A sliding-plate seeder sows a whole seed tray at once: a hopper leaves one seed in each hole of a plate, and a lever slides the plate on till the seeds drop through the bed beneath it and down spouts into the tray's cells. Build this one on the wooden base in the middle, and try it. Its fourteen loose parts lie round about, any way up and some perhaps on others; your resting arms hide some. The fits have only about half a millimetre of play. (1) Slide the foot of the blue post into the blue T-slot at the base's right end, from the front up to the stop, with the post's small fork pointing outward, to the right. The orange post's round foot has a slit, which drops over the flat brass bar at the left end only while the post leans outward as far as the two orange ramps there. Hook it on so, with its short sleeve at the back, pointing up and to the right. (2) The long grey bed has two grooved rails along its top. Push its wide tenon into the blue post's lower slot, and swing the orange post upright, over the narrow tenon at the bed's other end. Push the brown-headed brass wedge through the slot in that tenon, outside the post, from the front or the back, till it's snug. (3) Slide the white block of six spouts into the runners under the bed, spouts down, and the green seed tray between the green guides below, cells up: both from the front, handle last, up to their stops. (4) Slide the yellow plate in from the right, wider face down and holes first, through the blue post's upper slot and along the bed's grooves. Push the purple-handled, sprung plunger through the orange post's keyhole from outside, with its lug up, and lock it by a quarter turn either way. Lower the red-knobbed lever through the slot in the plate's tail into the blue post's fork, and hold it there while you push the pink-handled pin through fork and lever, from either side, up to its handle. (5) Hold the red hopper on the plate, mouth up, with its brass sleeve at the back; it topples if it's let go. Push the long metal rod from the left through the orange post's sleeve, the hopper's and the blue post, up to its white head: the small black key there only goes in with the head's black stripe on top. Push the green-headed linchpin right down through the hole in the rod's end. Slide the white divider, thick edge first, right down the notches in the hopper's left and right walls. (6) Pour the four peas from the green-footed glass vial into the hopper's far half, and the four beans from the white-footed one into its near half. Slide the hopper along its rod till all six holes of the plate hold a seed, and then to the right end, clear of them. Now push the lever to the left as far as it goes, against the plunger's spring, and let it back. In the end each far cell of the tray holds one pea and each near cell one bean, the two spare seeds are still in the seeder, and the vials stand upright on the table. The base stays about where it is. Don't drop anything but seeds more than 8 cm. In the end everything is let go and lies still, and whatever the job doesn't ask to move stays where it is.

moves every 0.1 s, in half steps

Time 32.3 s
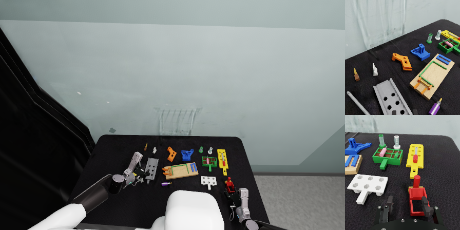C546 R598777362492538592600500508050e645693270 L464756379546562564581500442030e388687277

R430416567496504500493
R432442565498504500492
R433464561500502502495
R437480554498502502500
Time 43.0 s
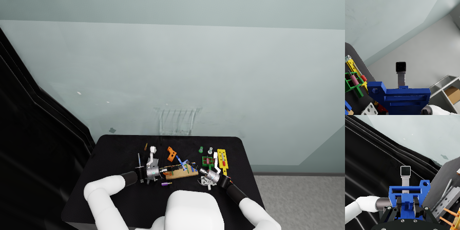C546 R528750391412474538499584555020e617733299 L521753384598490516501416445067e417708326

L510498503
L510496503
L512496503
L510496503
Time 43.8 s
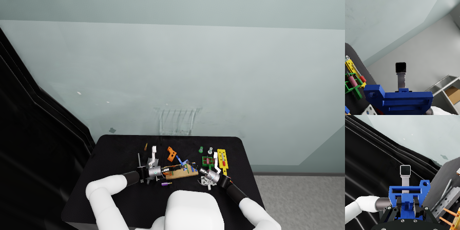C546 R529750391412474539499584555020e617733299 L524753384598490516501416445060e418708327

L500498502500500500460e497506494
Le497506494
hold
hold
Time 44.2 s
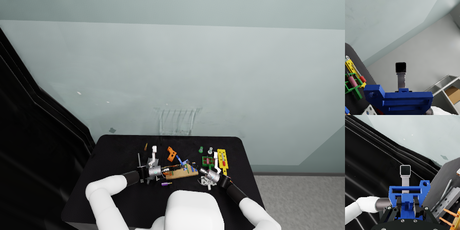C546 R529750392412473539499584555020e617733299 L524753384598490516501416445060e418709326

hold
R500500498500500500514
R500500498500500500514
R500500498500500500513
R504502502
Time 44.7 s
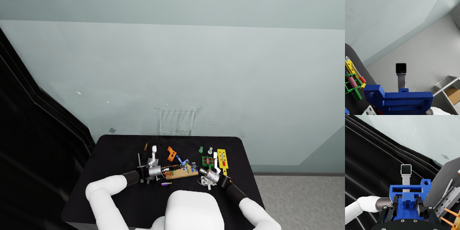C546 R528749391412473538498584555033e617733299 L524753384598490516501416445060e418709326

R504502502
R502502502
hold
R520506494
R533510489
R537514488
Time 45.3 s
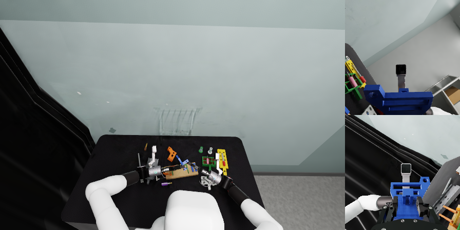C546 R532750389412473538498584555034e618732298 L524753384598490516501416445060e418709326

R522508494
R518506494
R517504492
R520506494
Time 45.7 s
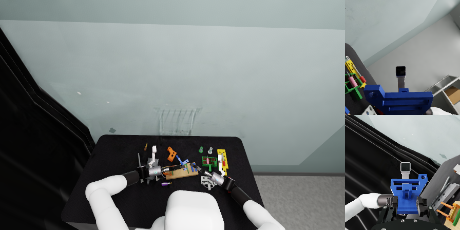C546 R536752388412473538499584555034e620732296 L524753384598490516501416445060e418709326

R516504495
R516504495
R516504495
R514504495
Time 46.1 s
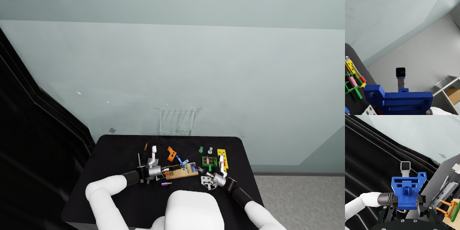C546 R539753387412473538499584555034e621731295 L524753384598490516501416445060e418709326

R510504497
R506502499
hold
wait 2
R518496504495498488500
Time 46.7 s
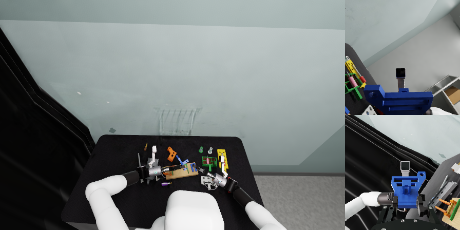C546 R540753387411475539500584554034e622730295 L524753384598490516501416445060e418709326

R535494507488496477500
R545484512487496471500
R545482512487494469500
R547480512489494469500
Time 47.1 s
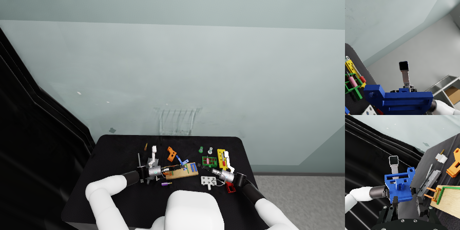C546 R549753388407498537516588544034e630721294 L524753384598490516501416445060e418709326

R545482512489496471500
R527486508494498482500
R521486506495498486500
R520492504492496483500
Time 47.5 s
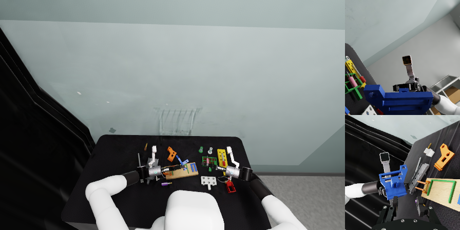C546 R555751390407514535528588539034e633715293 L524753384598490516501416445060e418709326

R525488508492496483500
R517490506495498488500
R515492505497498490500
R514496503497498490500
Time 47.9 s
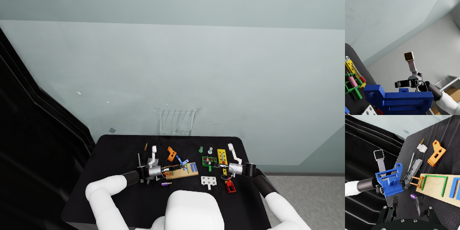C546 R558750390408522532534587536034e635711294 L524753384598490516501416445060e418709326

R515494505497498490500
R515496505495498490500
R515496505495500490500
R508496503497500494500
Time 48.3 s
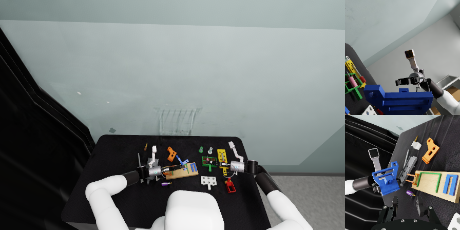C546 R561750391410530531540585533034e635709295 L524753384598490516501416445060e418709326

R502496500
hold
hold
hold
L512514499513502509490
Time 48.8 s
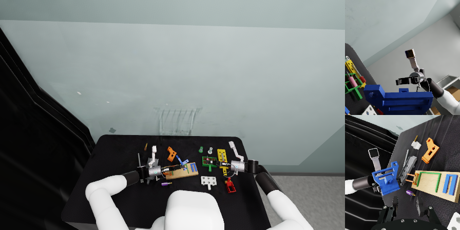C546 R562749391410530531540585534034e635709295 L524754384598491516502417444060e418709326

L526528498526504516490
L534532499530504519490
L536532499532504521490
L536532499532504521490
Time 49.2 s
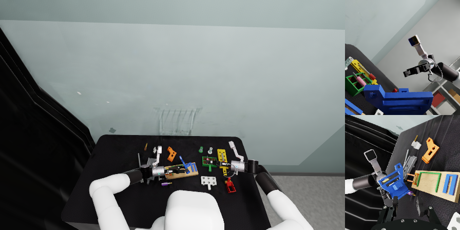C546 R562749391410530530540585534034e635709295 L530761384599503513511432428060e422709329

L536532499532506521490
L536532499532506521490
L536532499532504521490
L536532497532506521490
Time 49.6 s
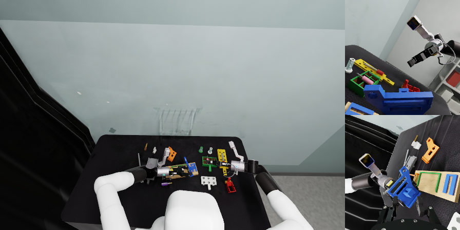C546 R562749391410530530540585534034e635709295 L536768383598516512518453414060e427708332

L538530494530506521490
L538530498532506521490e523500512
L538530496532506519490e525500512
L538530498530504519490
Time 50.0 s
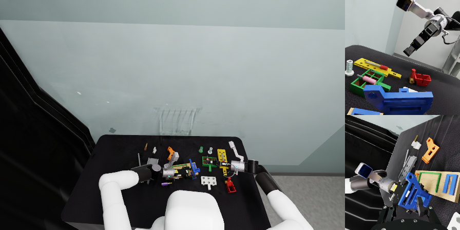C546 R562749391410530530540585534034e635709295 L543776383595528514521476405060e431707335

L536534495530506521490
L534530499530506519490
L528528501526506516490
L522520502519504512490
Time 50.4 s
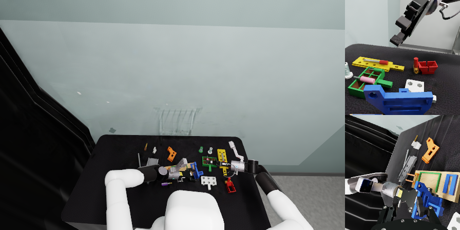C546 R562749391410530530540585534034e635709295 L548782383591538517519498402060e437706338

L513516507509502505490
L509516505
L505518508
L507514505
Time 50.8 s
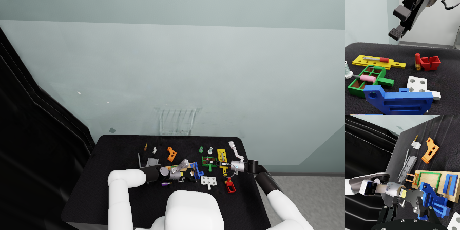C546 R562749391410530530540585534034e635709295 L549786385590539517519500402060e440707338

L507508505
L505508506
L503508506
L503508506
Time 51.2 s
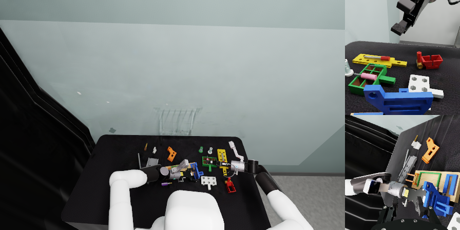C546 R562749391410530530540585534034e635709295 L549788386590539517519500402060e442709338

L502502504
L504498502
L504496500
L504498500
L504498500
L504498500
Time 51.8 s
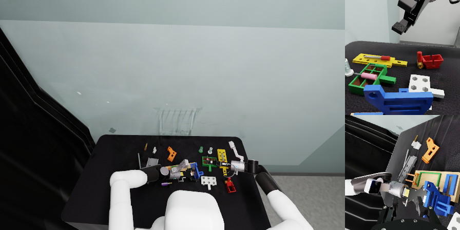C546 R562749391410530530540585534034e635709295 L550788386591539517519500402060e442709338

hold
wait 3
L499502508
L497502512
L497502512
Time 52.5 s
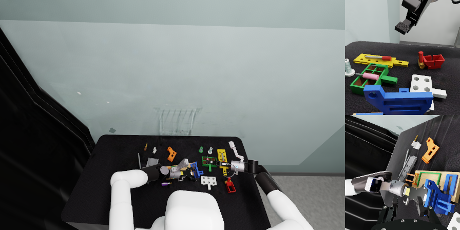C546 R562749391410530530540585534034e635709295 L550788387591539517519500402060e443710338

L499500510
L499500512
L497500512
L497500512
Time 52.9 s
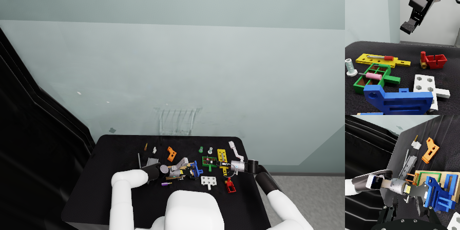C546 R562749391410530530540585534034e635709295 L549788390591538517519500402060e444710338

L499500510
L499500506
hold
hold
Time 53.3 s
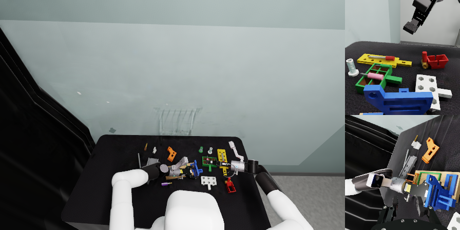C546 R562749391410530530540585534034e635709295 L549788391591538517519500402060e444711338

hold
L499500510
L498500518
L497500514
L497500512
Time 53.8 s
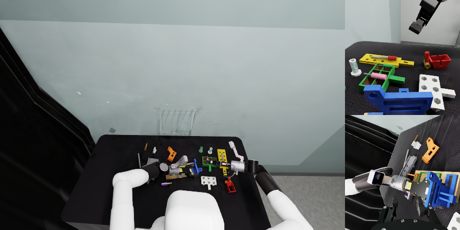C546 R562749391410530530540585534034e635709295 L548788393591538517518500402060e446711338

L499500512
L498500516
L499500510
L499500512
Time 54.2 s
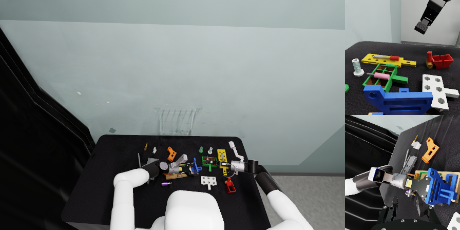C546 R562749391410530530540585534034e635709295 L548788395591538517518500402060e447712338

L499500512
L499500510
hold
hold
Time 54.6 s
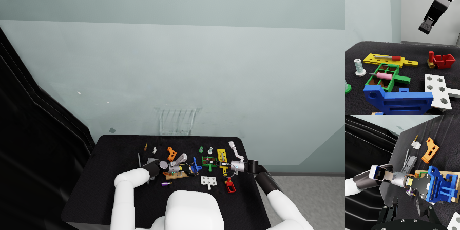C546 R562749391410530530540585534034e635709295 L548788397591538517519500402060e448712338

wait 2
L499500508
L498500516
L497500514
L497500512
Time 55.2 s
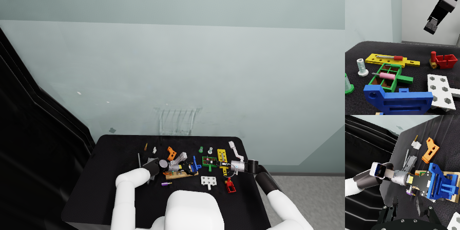C546 R562749391410530530540585534034e635709295 L547788399591538517519500402060e449713338

L497500512
L498500516
L497500514
L497500514
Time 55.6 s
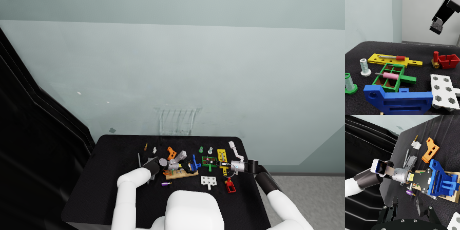C546 R562749391410530530540585534034e635709295 L547788401591538517518500402060e451714338

L499500510
L498500504
hold
hold
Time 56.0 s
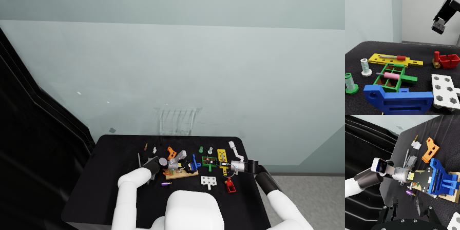C546 R562749391410530530540585534034e635709295 L547788402591538517518500402060e452714338

L500500502500500500514
L500500502500500500509
L500500502500498500508
hold
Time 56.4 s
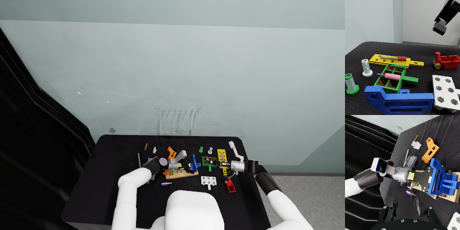C546 R562749391410530530540585534034e635709295 L547788402591538517519500402067e452714338

hold
L496502502
L496500502
hold
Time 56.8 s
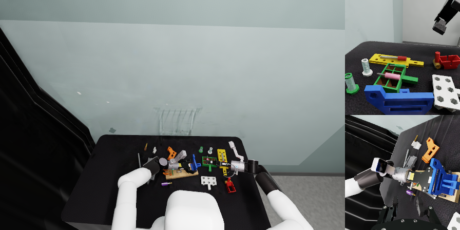C546 R562749391410530530540585534034e635709295 L547788402591538517519500402067e451714338

hold
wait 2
L480492496
L461484494
L446480501501494506500
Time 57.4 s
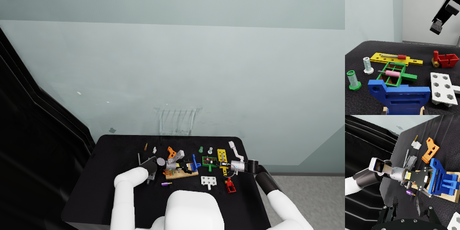C546 R562749391410530530540585534034e635709295 L542787402590539518520500402067e446711338

L444480503497488512500
L454482504494482519500
L465486507494476521500
L474486504494476523495
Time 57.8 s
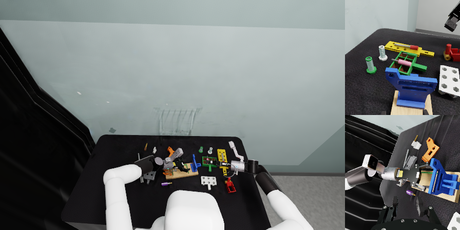C546 R562749391410530530540585534034e635709295 L533785404580552530535500406067e436701338

L472488505492474523495
L475486508492474523493e478466496
L475488508494476523500
L479484510494476523495
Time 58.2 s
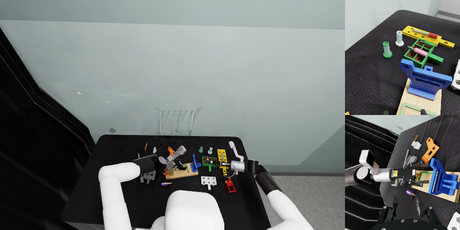C546 R562749391410530530540585534034e635709295 L526784406562567540552503415060e432694338

L477486510492474523500
L479486510494474523495
L483488510494476523500
L485488509492476523500
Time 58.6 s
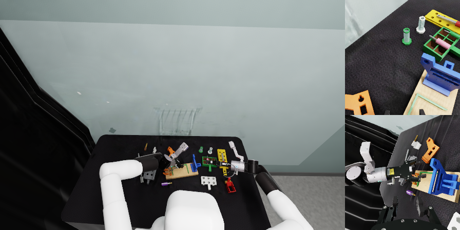C546 R562749391410530530540585534034e635709295 L519783408540579546567509427055e435690340

L483486510494476523500
L483488512494476523500
L481490512494476523500
L481490514494476523500
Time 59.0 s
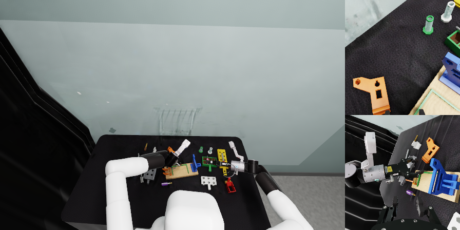C546 R562749391410530530540585534034e635709295 L513782410516587547578518440054e441688342

L481490514494474523500
L481492516494474523500e549512509
L481494514494474523500e555518509
L481502510492476521500
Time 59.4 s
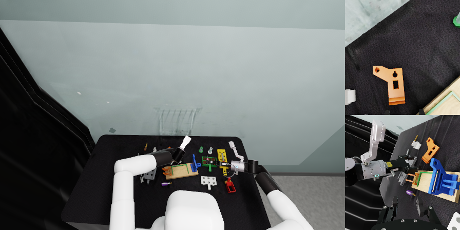C546 R562749391410530530540585534034e635709295 L507780413492590544584530454054e450689344

L485506509494482517500
L489504511497486512500
L495510507499494506500
L500516502e502530498
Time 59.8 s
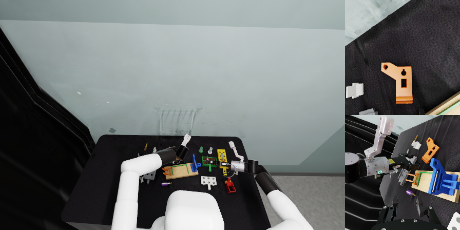C546 R562749391410530530540585534034e635709295 L505781415482589542584536460054e457691344

L498520500e496534496
L498522498
L496518502
L498512502
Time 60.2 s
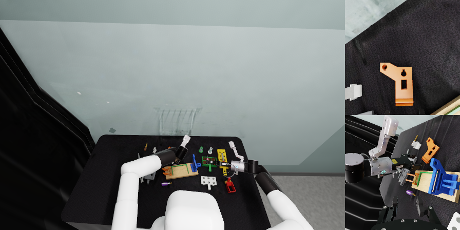C546 R562749391410530530540585534034e635709295 L504784416482589541584536460054e456695344

L500508498
L504504498
L504504498
L504504498
L504504498
hold
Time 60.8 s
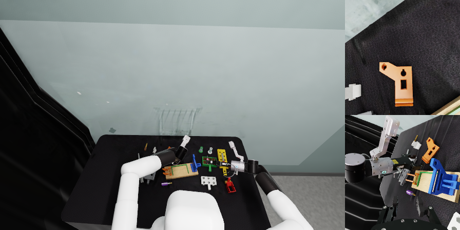C546 R562749391410530530540585534034e635709295 L504785415482589541584535460054e457696344

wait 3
L499514506
L495526511
L493528509
L495522509
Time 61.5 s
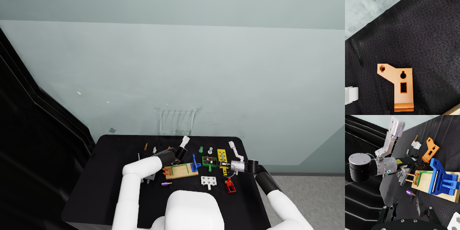C546 R562749391410530530540585534034e635709295 L503789417482589541584535460054e458698343

L497518508
L497516506
L496514504
L498508502
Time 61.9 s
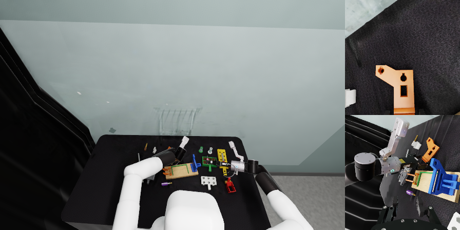C546 R562749391410530530540585534034e635709295 L502792418482589541584535460054e460699343

L498508504
L499512506
L498512504
L498506500500498500460
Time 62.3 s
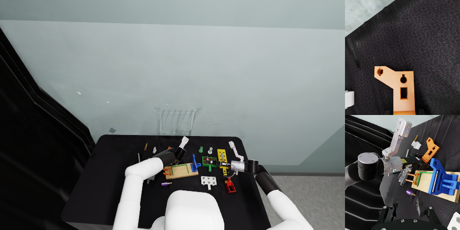C546 R562749391410530530540585534034e635709295 L502794419482589541585535460049e461700343

L500500500500500500460
L500500500500500500460
L500500500500500500461
L500500500498500500461
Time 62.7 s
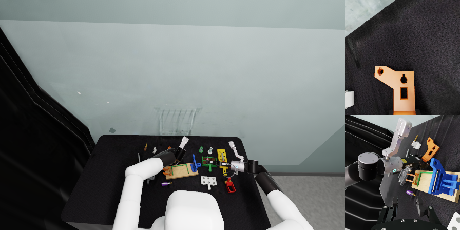C546 R562749391410530530540585534034e635709295 L502794419482589541585535460040e461700343

L500500500498500500461
hold
hold
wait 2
R484494501501502514500 L502474496
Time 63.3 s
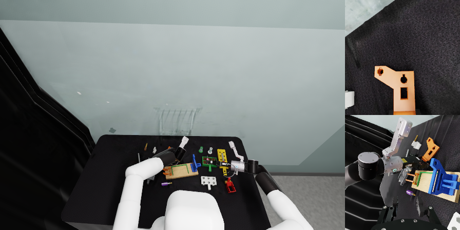C546 R562749391410530530540585534034e635709295 L502794419482590540585535460040e461700343

R470486501503502530500 L503448494
R464492499499504536500 L507438493509504487490
R464494499499504534500 L513444487516508476490
R464494499501504534500 L510456477515510470490
